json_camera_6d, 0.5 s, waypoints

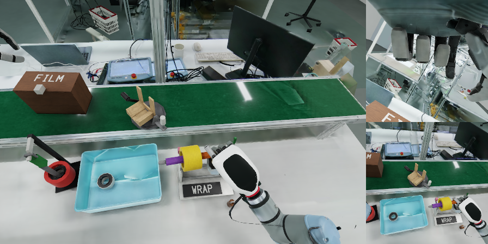R 98 126 675, -64 -13 75, -4 -98 -20, 23, tips 27 94 188, 30 133 192, 32 113 125, 3 132 142, -23 143 118. L -473 -196 496, 65 -15 74, -62 -67 41, 40, tips -21 90 196, -24 144 201, -19 114 125, -3 124 104, 16 127 84. Camera 818, 6 -56 -83
{"right": {"position": [0.098, 0.126, 0.675], "rotation": [-0.764, 0.160, -0.625, -0.038, -0.978, -0.204], "gripper": 0.023, "thumb": [0.027, 0.094, 0.188], "index": [0.030, 0.133, 0.192], "middle": [0.032, 0.113, 0.125], "ring": [0.003, 0.132, 0.142], "little": [-0.023, 0.143, 0.118]}, "left": {"position": [-0.473, -0.196, 0.496], "rotation": [-0.439, 0.727, 0.527, -0.618, -0.671, 0.410], "gripper": 0.040, "thumb": [-0.021, 0.090, 0.196], "index": [-0.024, 0.144, 0.201], "middle": [-0.019, 0.114, 0.125], "ring": [-0.003, 0.124, 0.104], "little": [0.016, 0.127, 0.084]}}

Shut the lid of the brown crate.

{"right": {"position": [0.173, 0.172, 0.692], "rotation": [-0.841, 0.068, -0.537, -0.004, -0.993, -0.121], "gripper": 0.000, "thumb": [0.028, 0.093, 0.188], "index": [0.029, 0.132, 0.192], "middle": [0.032, 0.113, 0.125], "ring": [0.003, 0.132, 0.142], "little": [-0.023, 0.143, 0.118]}, "left": {"position": [-0.473, -0.196, 0.496], "rotation": [-0.439, 0.727, 0.528, -0.618, -0.671, 0.410], "gripper": 0.048, "thumb": [-0.021, 0.091, 0.196], "index": [-0.024, 0.143, 0.201], "middle": [-0.019, 0.114, 0.125], "ring": [-0.003, 0.124, 0.104], "little": [0.016, 0.127, 0.084]}}
